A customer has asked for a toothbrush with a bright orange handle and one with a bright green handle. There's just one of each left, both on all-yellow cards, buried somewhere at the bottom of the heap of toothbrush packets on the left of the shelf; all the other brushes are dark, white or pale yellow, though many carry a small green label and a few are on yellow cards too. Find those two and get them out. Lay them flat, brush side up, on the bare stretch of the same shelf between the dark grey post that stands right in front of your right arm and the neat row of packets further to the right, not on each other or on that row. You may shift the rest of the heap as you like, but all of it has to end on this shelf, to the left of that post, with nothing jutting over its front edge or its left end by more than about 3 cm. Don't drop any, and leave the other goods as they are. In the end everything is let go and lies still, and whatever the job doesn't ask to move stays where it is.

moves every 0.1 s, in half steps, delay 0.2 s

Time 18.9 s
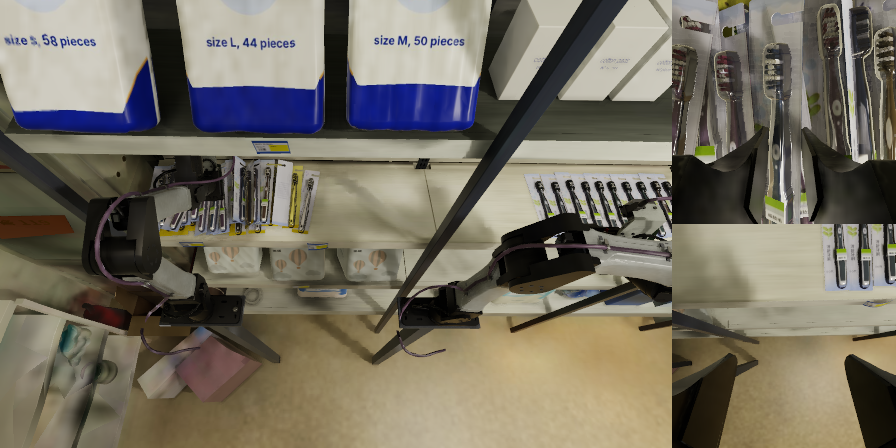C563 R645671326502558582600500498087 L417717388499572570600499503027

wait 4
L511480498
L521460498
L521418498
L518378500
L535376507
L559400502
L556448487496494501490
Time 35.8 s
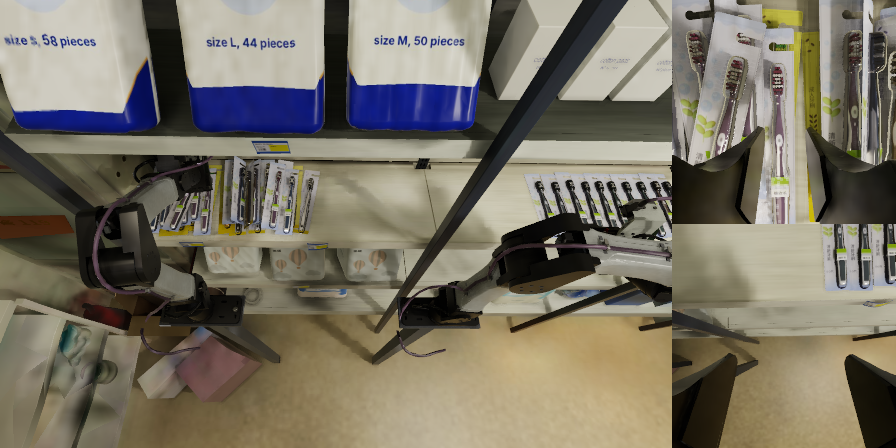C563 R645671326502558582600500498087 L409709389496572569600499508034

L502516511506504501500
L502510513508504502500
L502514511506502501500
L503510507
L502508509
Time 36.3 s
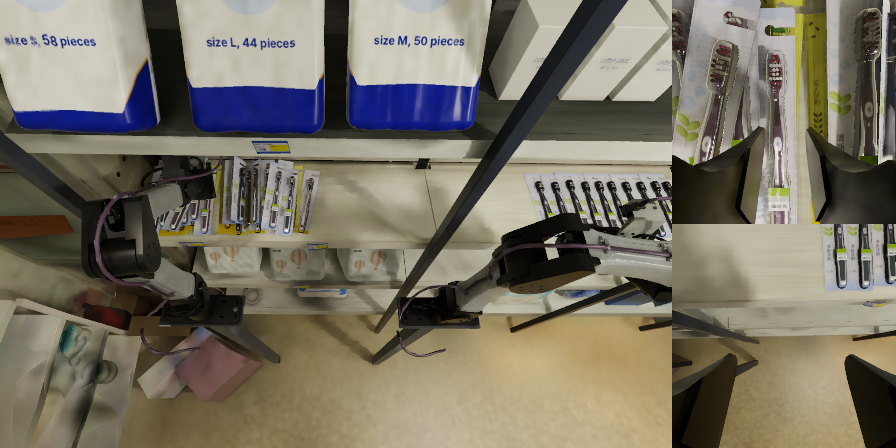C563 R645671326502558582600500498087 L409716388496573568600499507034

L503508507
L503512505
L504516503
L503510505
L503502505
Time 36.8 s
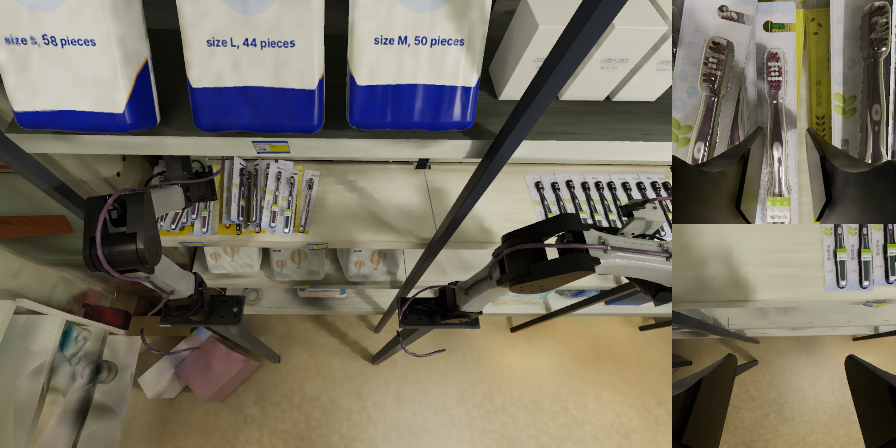C563 R645671326502558582600500498087 L409720388496573568600499507034

L501498504
L502498502
hold
hold
hold
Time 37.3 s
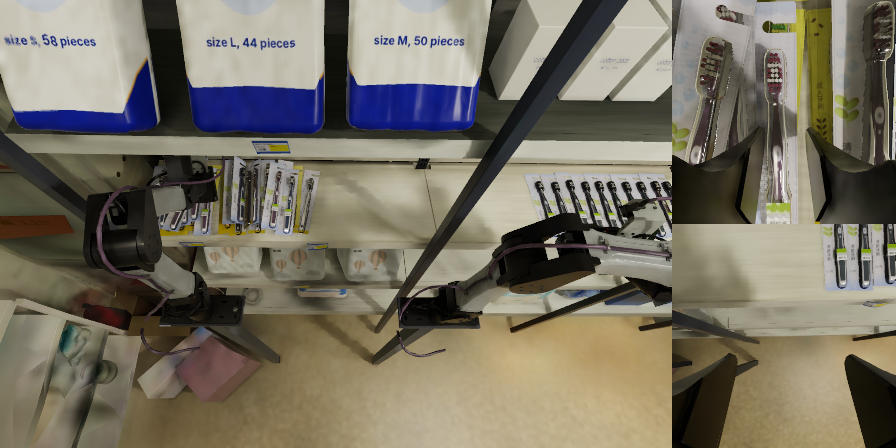C563 R645671326502558582600500498087 L409720388496572569600499507034

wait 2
L504500501500502500467
L504500501500502498467
L502500500500502498484
L502500500500502500485
L502500500500502500485
L502500500500502500485
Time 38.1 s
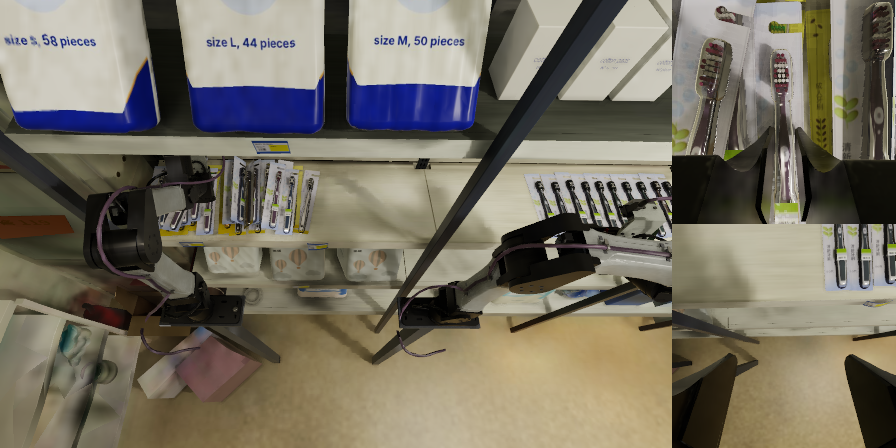C563 R645671326502558582600500498087 L409720388496572569600499507017

L518488500
L533476501
L537450499
L533424499
L520388504502492498490
L510362510504490501490
L532386504502492500490
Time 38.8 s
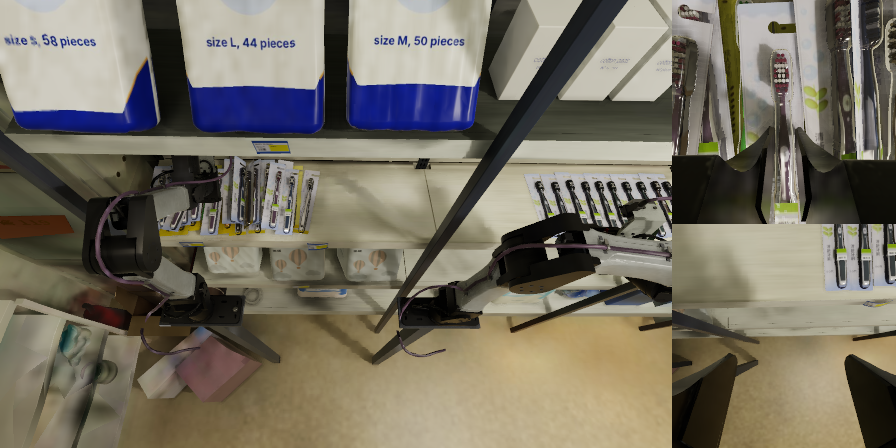C563 R645671326502558582600500498087 L416717387500573568600498502017

L558422494498494502490
L557464483494494501490
L558478485494492501490
L558472498500488500490
L566466505504488501490
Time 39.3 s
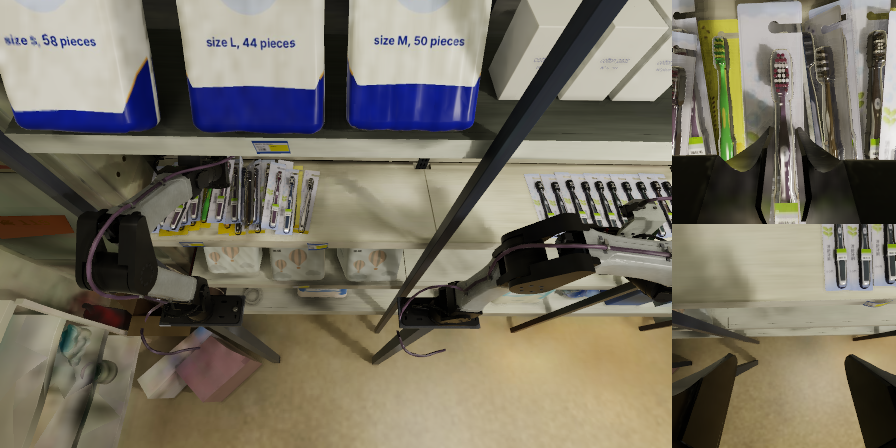C563 R645671326502558582600500498087 L427703389503573569600498498017

L573468511504490501490
L569476510504488501490
L565482509502488502490
L558500508504486503490
L551514510504486503490
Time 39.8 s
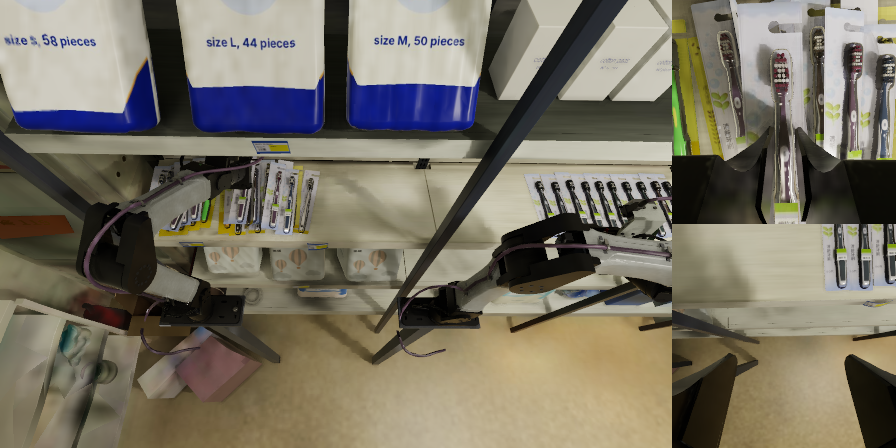C563 R645671326502558582600500498087 L443702388505573568600498495017

L528538514506486501490
L511552518508486500490
L496538518510486500490
L493530515508488500490
L496518518511490498490
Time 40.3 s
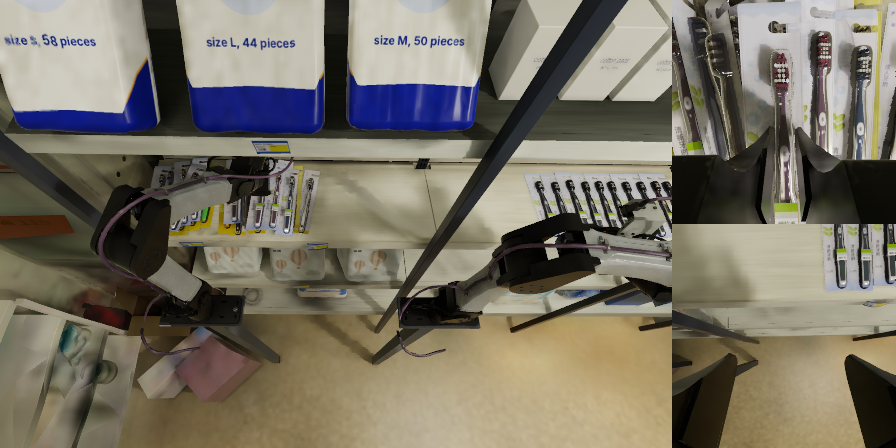C563 R645671326502558582600500498087 L452711387503575566600499496017

L496510518511490498523
L494506511508490500523
L494498509506490501519
L493496507504492503500
L491498504502492502500
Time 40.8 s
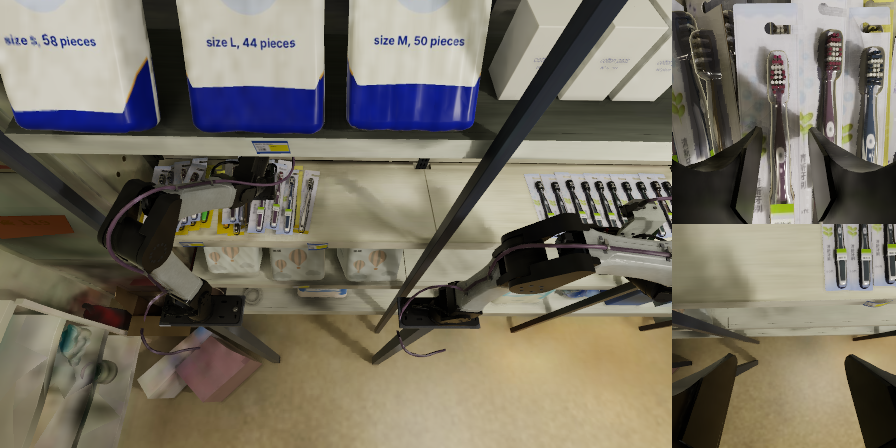C563 R645671326502558582600500498087 L453716388504573568600498497038

L491498504502492502500
L491498504502492502500
L491456504502492502500
L491414504502492502500
L474394497504492503500
L456380493508492500500
L430416475508492502494
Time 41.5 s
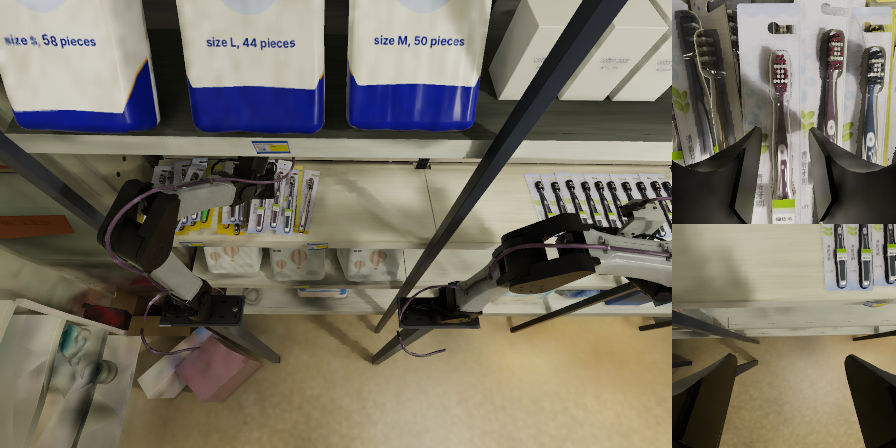C563 R645671326502558582600500498087 L452712388503574568600498498039

L411454467503492505494
L408482461
L412502451497502505495
L415502454499504504495
L421496457504506501500
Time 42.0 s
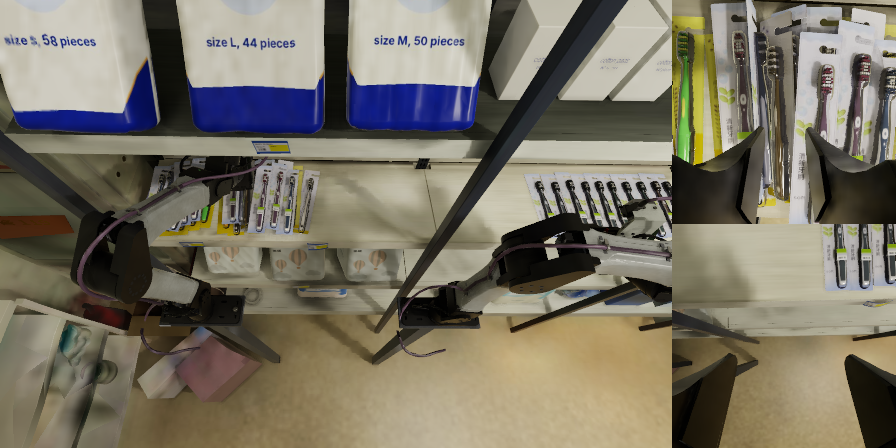C563 R645671326502558582600500498087 L438700386497569572600498506032

L452488474504506501500
L456486477506508499500
L450488477506508499500
L431490469508506500500
L451486480508508500500
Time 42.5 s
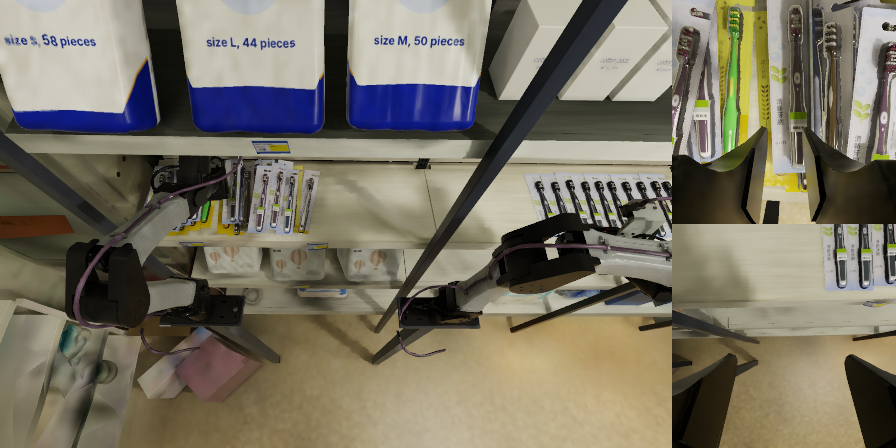C563 R645671326502558582600500498087 L423701380495569572600499508029

L466490485508510500493
L474494489508512500493
L470498486508508500500
L473492490510508500500
L490486498510510502500
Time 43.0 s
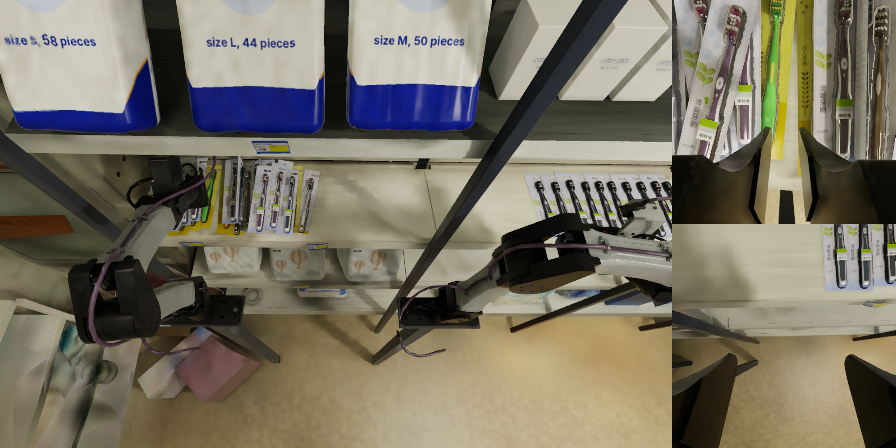C563 R645671326502558582600500498087 L411703375494569572599498510022

L499490504510510502500
L505496505510508502500
L503500505508506500500
L503502505508504500500
L502500509508504500500
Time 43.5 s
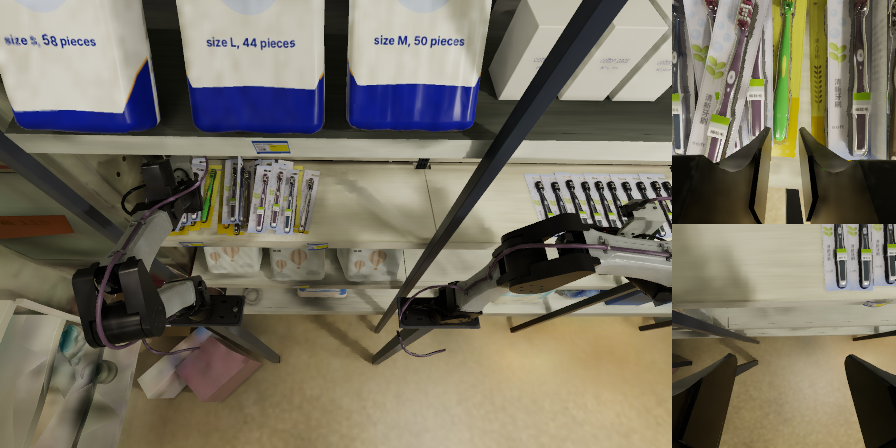C563 R645671326502558582600500498087 L408706373495568573600499508022

L503504507506504499500
L503504507506504499500
L501500506506504501500
L501496506506504501500
L501492506
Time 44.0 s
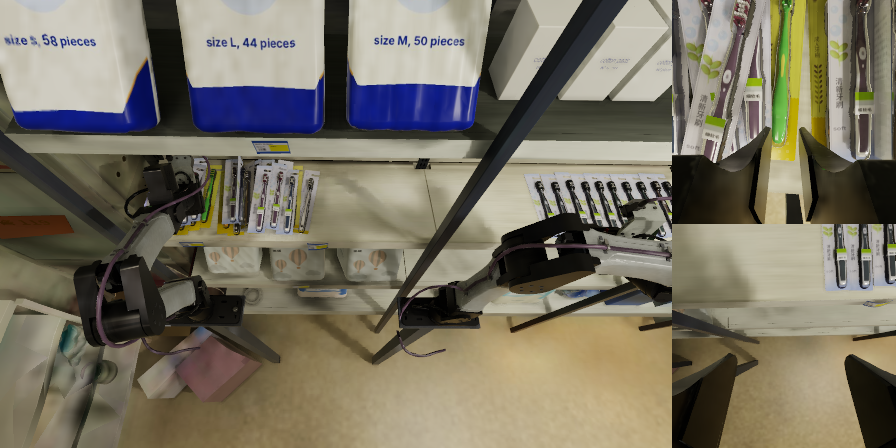C563 R645671326502558582600500498087 L408708373495567574600498508022

L501492504
L502494502
L502494502
L502494502
L502494502
L502494502
L502496502
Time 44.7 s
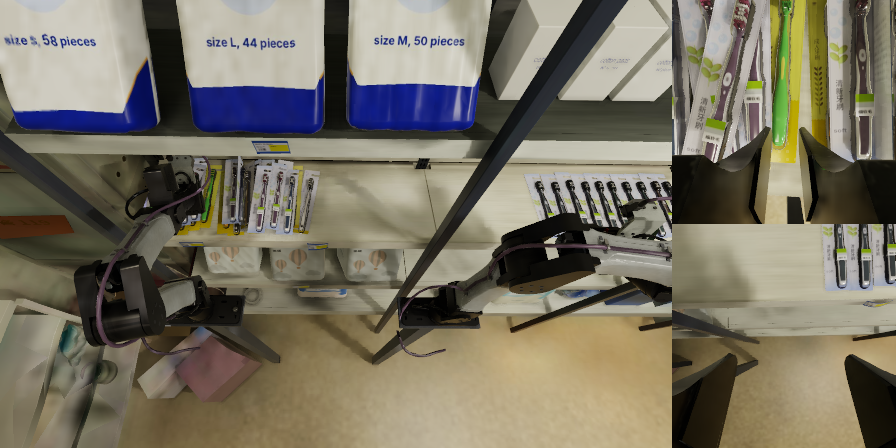C563 R645671326502558582600500498087 L408708374496566575600499507022

L502496500
hold
L500496500
L500496500
L500496500
L525510507500498500500
L552524513
L549524512
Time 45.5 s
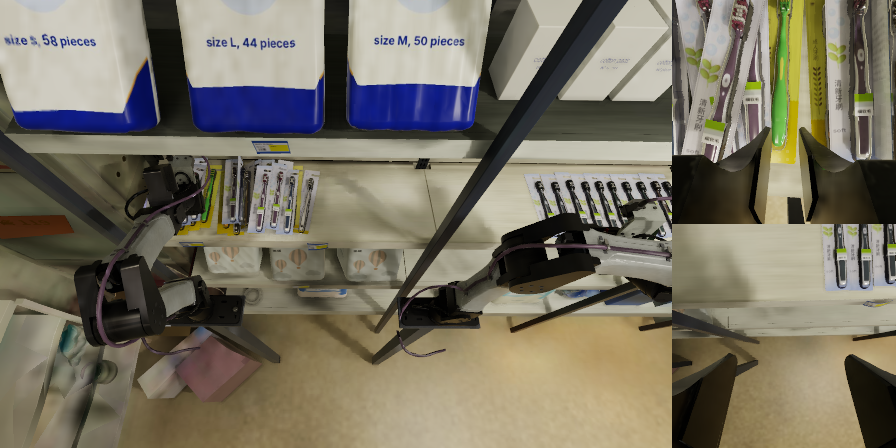C563 R645671326502558582600500498087 L409708374496566575600499506022

L541530510502490500500
L531528517504482501500
L523536515504484501500
L506538511504486501500
L498524512508484502500
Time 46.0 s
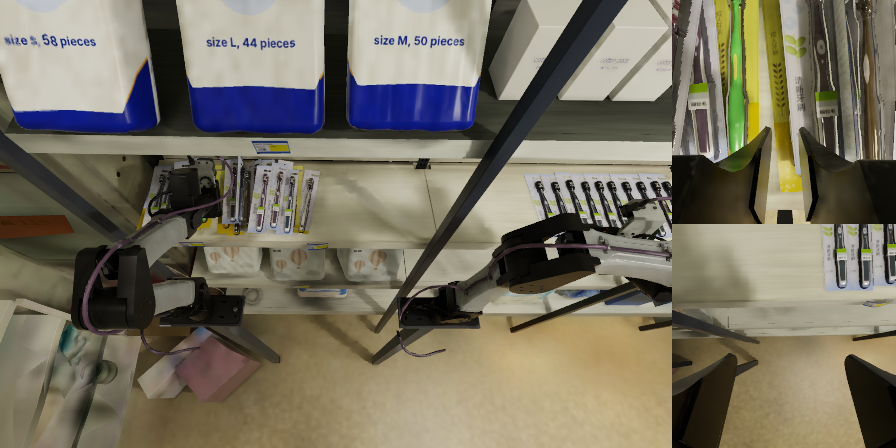C563 R645671326502558582600500498087 L420715375501568574600498501022

L508510512508486502500
L522496515508488500500
L529496508506490501500
L530498504504490501500
L532498504502490500500
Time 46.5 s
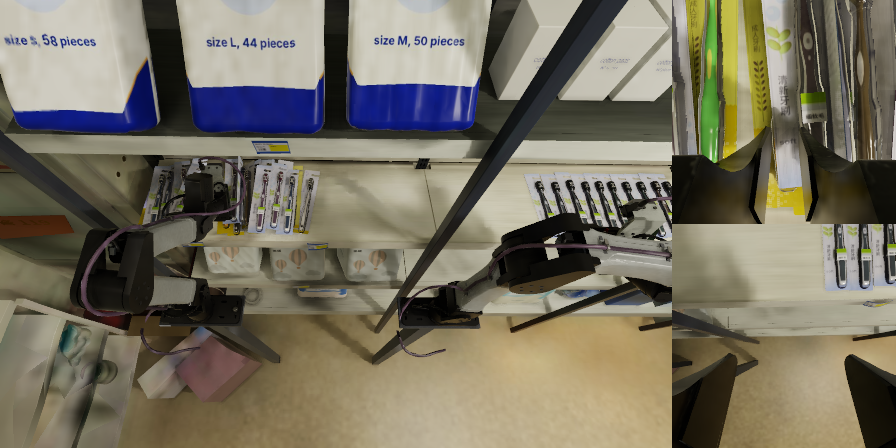C563 R645671326502558582600500498087 L424720376499567575600498503022

L532498504502488500500
L532496504502488500500
L515478507502488500500
L500458510502488498500
L482436507502490498500
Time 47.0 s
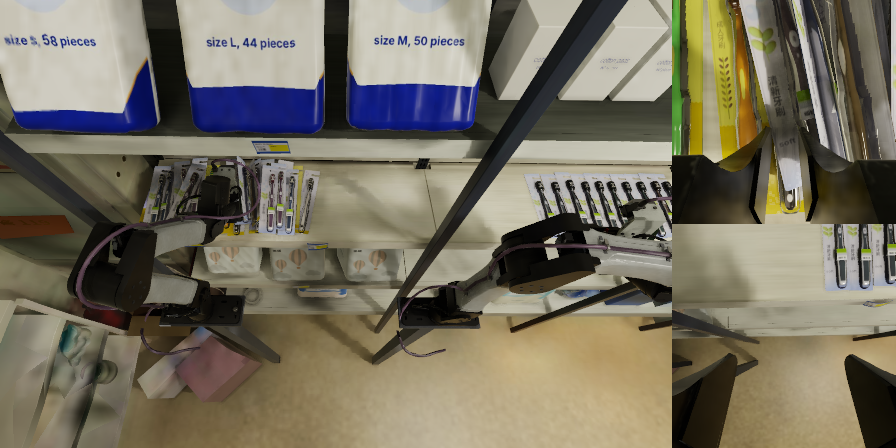C563 R645671326502558582600500498087 L432721375498566575600499503022

L471416502504490499500
L462424486502492500500
L459444473
L464468464491500502500
L472476468491502502500
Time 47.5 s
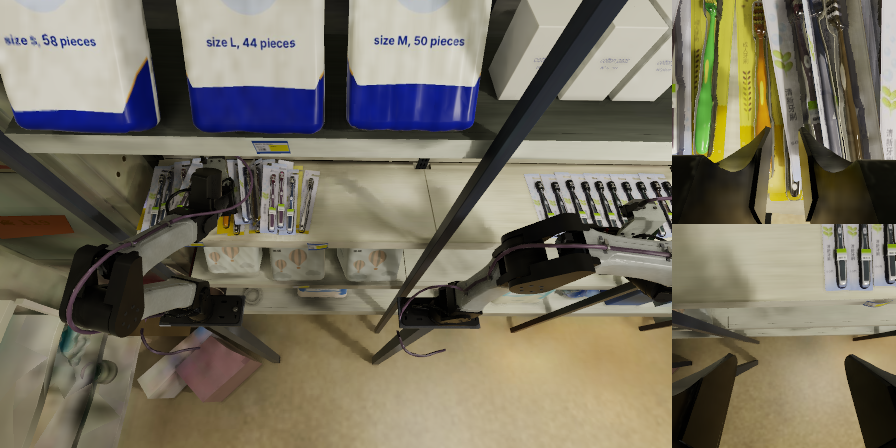C563 R645671326502558582600500498087 L428710375495563578600497508022

L484480476494504501500
L495490487
L499500494
L501506496
L499510496
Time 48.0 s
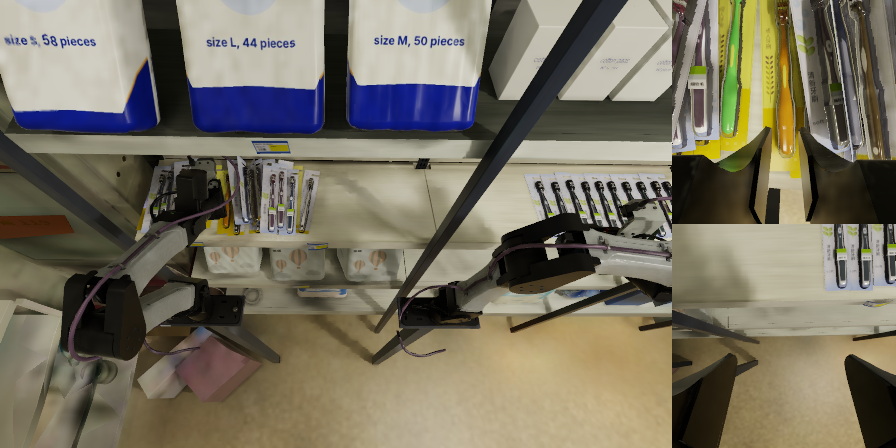C563 R645671326502558582600500498087 L423708371495565576600498508022

L499516496
L498518498
L498514502
L497506504
L497500504
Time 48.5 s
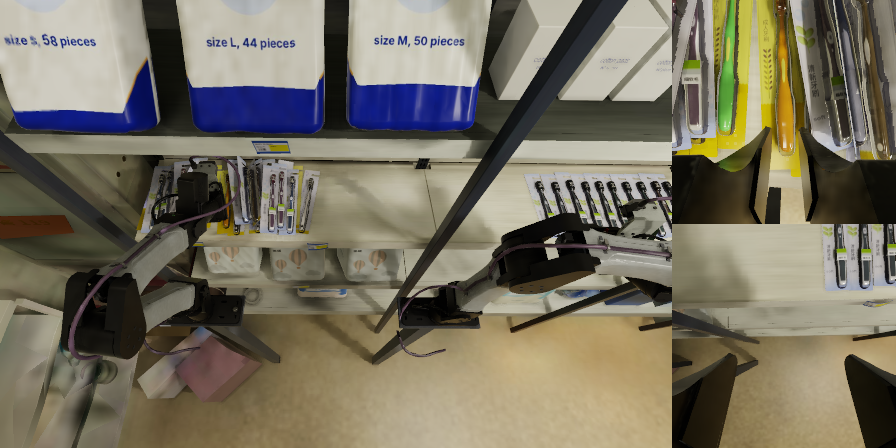C563 R645671326502558582600500498087 L423710370496566575600498507022

L497498504
hold
hold
hold
L500522500500496502500
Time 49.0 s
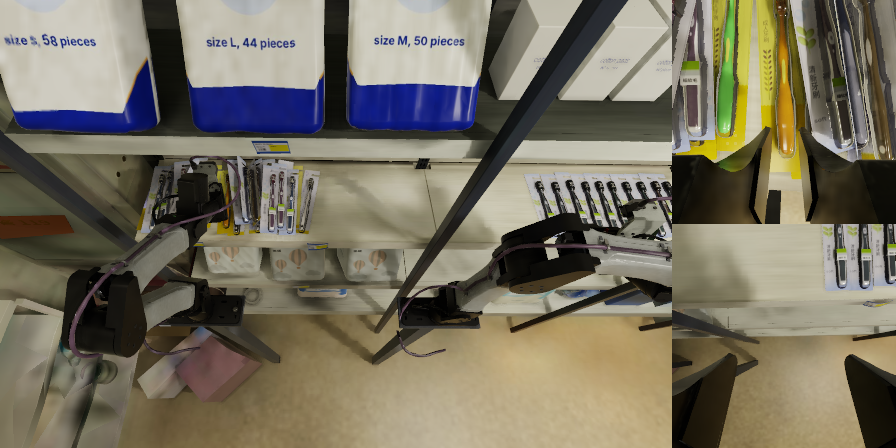C563 R645671326502558582600500498087 L423711370496566575600498507022

L500538498
L500546498
L499528504504494501500
L502512513508494500500
L501508515510494500500
L498512510506494501500
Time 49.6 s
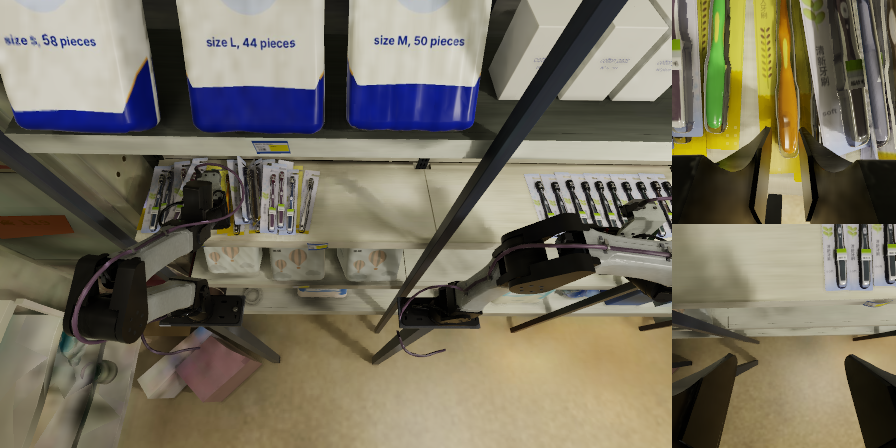C563 R645671326502558582600500498087 L423719368496568573600499507022

L498508508506494501500
L498504508506494501500
L498506508506494501500
L497512505504494501500
L497514504502494500500
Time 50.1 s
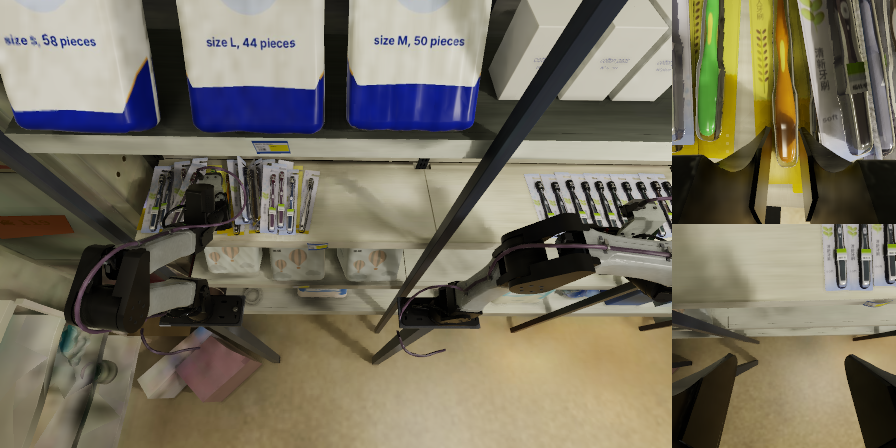C563 R645671326502558582600500498087 L423722369496567575600498507022

L497506505504494501500
L497502504502494500500
L496502501502494500500
L496502499500494502500
L496502499500494502500
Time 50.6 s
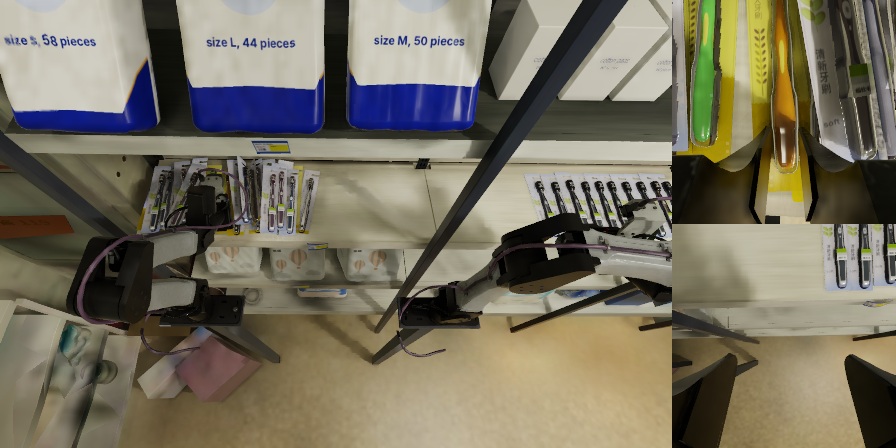C563 R645671326502558582600500498087 L424723370496566575600498507022

L496502499500494502500
L496502499500494502500
L496502497500494502500
L496502497500494502500
L496502497498494502500
L496502497498494502500
L496502497500494502500
L496502497500494502500
L496502497500494502500
L496502497498494502478
L496502497498494502478
L496502497498494502483
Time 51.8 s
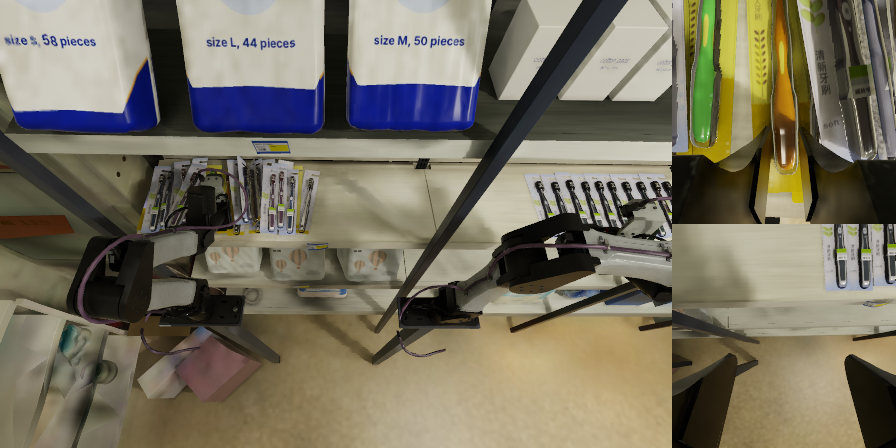C563 R645671326502558582600500498087 L424723370496565576600498507020

L496502497498494502483
L496502497498494502483
L486484497
L478466498
L478430498
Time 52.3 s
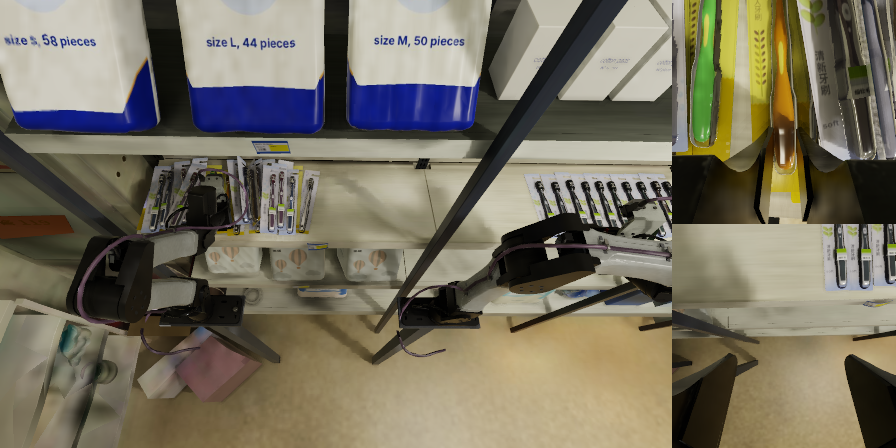C563 R645671326502558582600500498087 L424723370496565576600498507018

L485398503
L494374507
L498374498
L499422485490502500490
L498466479488502500490
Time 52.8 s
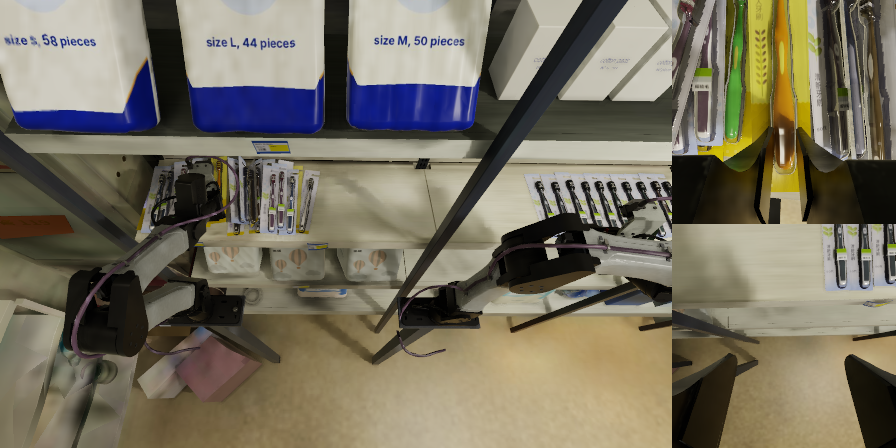C563 R645671326502558582600500498087 L421707372493562578599498511018

L499498477487502502490
L499496485492502500490
L501488494
L500484500
L500482500
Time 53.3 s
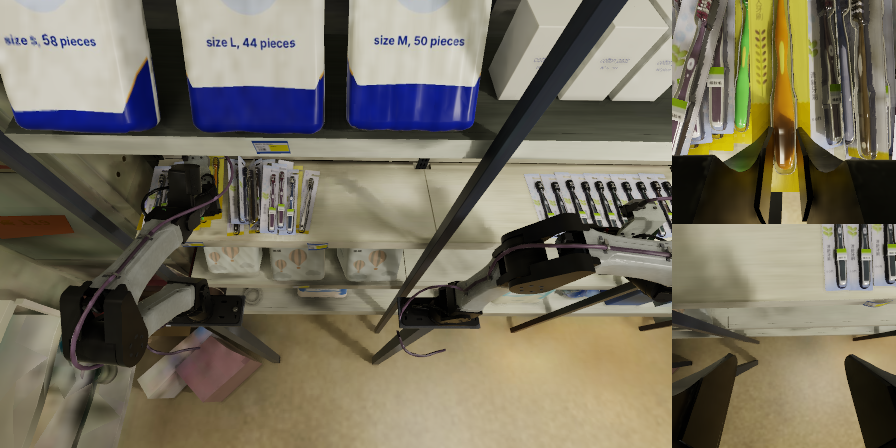C563 R645671326502558582600500498087 L421702370493566575599499511018

L502482502
L502482502
L502480502
L502480502
L502480502
L502480502
L532480503502514500490
L563478503504528499490
L575478505504532499490
L583482505504534499490
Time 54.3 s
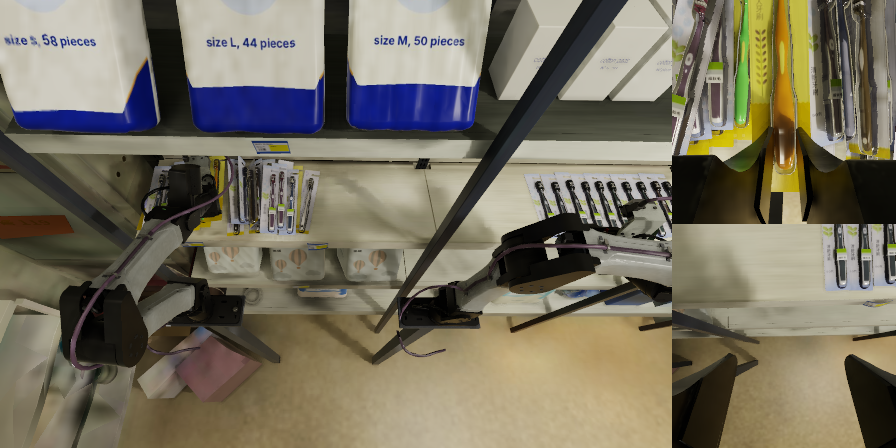C563 R645671326502558582600500498087 L422703369494567574600499508018

L587482506504536499490
L581484504504534499490
L582486507502534498490
L588484510504536499490
L585482513507534497490
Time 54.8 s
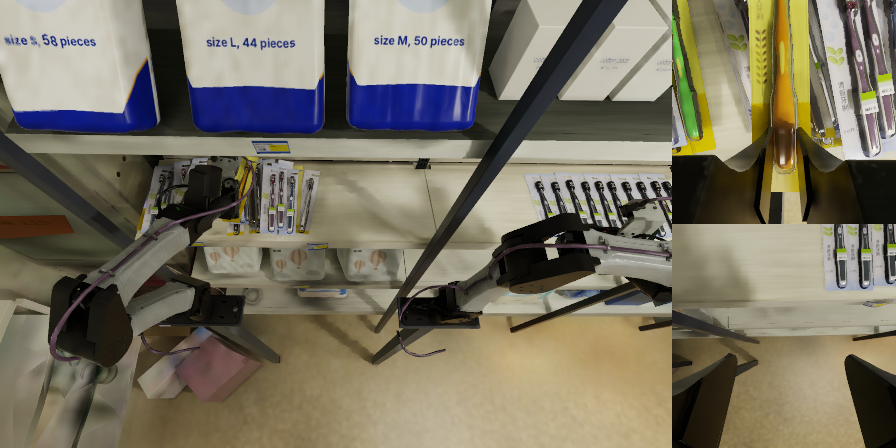C563 R645671326502558582600500498087 L438702368512567573599499485018

R496512507497508504500 L589480514507534495490
R493526513493516505500 L593478515509536496490
R493530515491520504500 L591476517509534496490
R496526518487522502500 L595476515509536494490
R505528517484526499500 L597478514507538493490
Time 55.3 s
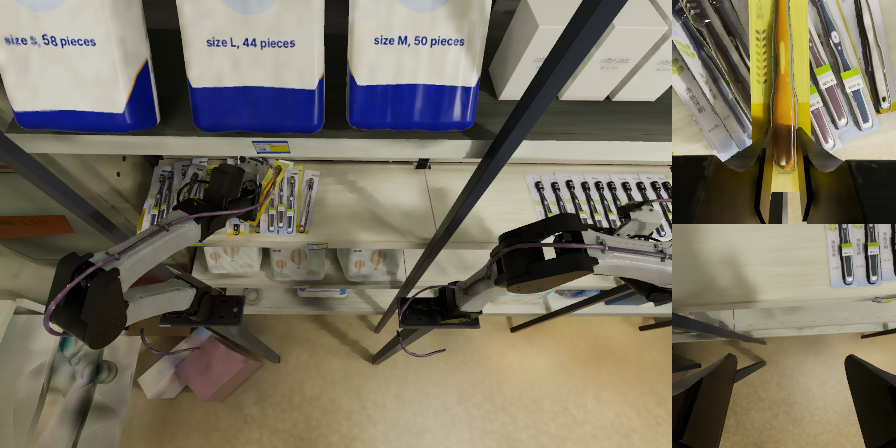C563 R644674327502558581600505494087 L453703367527569567593499463018

R507530514486526499500 L593478513507536493490
R509536514484530501500 L598478512507538493490
R513536515482534500500 L602478511507540493490
R513534515484532499500 L596480509507536493490
R515534515482536498500 L598482508507538493490
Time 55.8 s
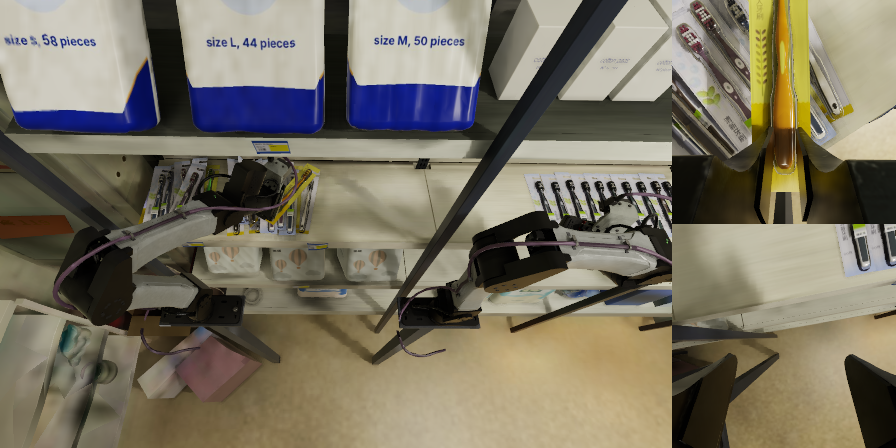C563 R639681331507564576598511481087 L469703367542569559582499443018

R519538516482540498500 L601482506507538493490
R517536516482538496500 L598484508507536493490
R519534516482540496500 L601486504507538493490
R522532515482542496500 L604490503506538493490
R521528517484542497500 L602492502506536493490
